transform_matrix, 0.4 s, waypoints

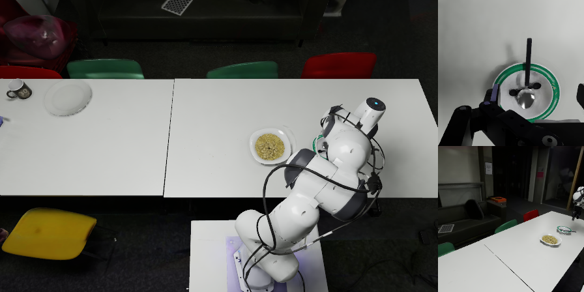R 432 -406 204, -4 0 -100, 19 98 -1, 88. Camera -123 156 1364, 45 0 -89, -1 -100 0
matrix: -0.982 0.186 -0.038 0.432 0.186 0.982 -0.001 -0.406 0.037 -0.008 -0.999 0.204; gripper: 0.088

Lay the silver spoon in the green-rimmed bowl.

matrix: -0.984 0.179 -0.006 0.436 0.179 0.984 0.009 -0.404 0.008 0.008 -1.000 0.203
